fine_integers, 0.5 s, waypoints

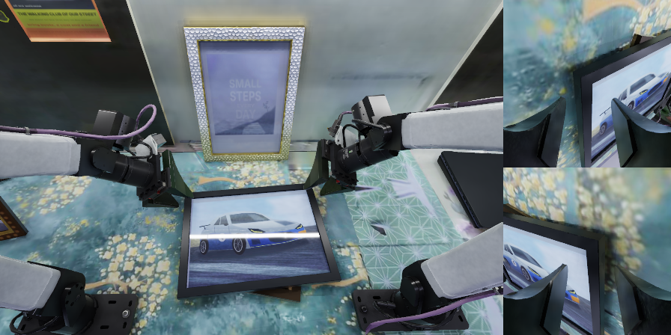R 263 -174 48, 23 54 -81, 1 -84 -55, 51. L 237 155 46, 26 -60 -76, 6 -77 63, 50. Camera -79 -3 548, 63 -2 -78, -2 -100 1
26325,-17428,4848,-25449,757,-3052,5112,23721,15490,4645,24425,1879,3015,5037

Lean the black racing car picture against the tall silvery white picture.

26558,-15938,4595,-25403,606,-3228,5000,24156,14449,4234,24498,2107,3229,5022
